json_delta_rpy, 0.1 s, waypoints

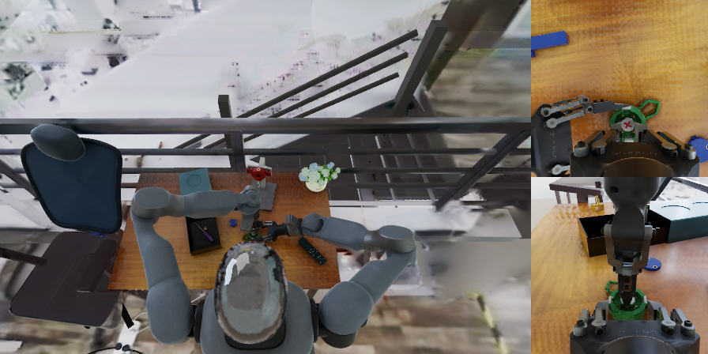R 415 31 12, 8 86 -50, 99 -10 -1, 52. L 415 35 27, -1 -1 -100, 19 98 -1, 19. Camera -94 -32 1268, 55 1 -84, -1 -100 -1

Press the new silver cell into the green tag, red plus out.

{"right": {"position": {"x": -0.5, "y": -0.3, "z": -0.5}, "rotation": {"roll": 0.2, "pitch": -0.5, "yaw": 0.3}, "grip": 0.10}, "left": {"position": {"x": 0.2, "y": 0.4, "z": 0.0}, "rotation": {"roll": 0.5, "pitch": 0.2, "yaw": 0.2}, "grip": 0.00}}
